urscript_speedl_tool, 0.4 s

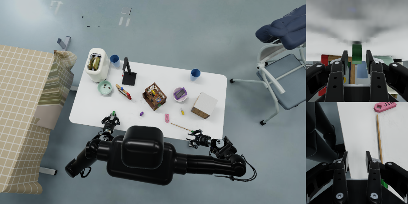R 248 1378 137, -66 71 25, 36 1 93, 34. L -318 1416 306, 7 57 82, -100 0 8, 34. Camera 1444, -1 96 28, 100 1 0

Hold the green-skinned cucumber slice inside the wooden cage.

speedl(in_tool([0.000, 0.000, 0.000, 0.00, 0.00, 0.00]), a=5) # right
rq_move(157) # right
speedl(in_tool([-0.002, -0.001, 0.000, 0.01, 0.00, 0.01]), a=5) # left
rq_move(190) # left
